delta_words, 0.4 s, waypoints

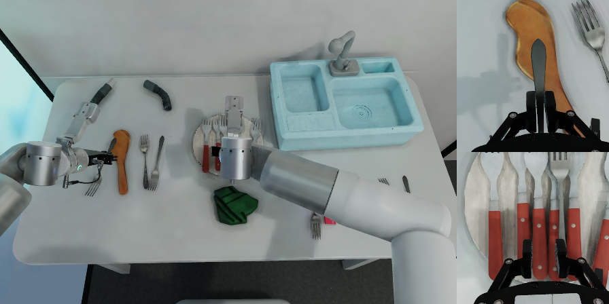R -4 771 400, -7 85 53, 100 8 0, 22. L -336 781 390, 10 85 51, 98 0 -20, 8. Camera 851, 0 89 45, 100 0 0

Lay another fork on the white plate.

R right 155 up 2 near 43 cw 1 tipright 1 close 5 L right 161 down 2 away 40 cw 11 close 8
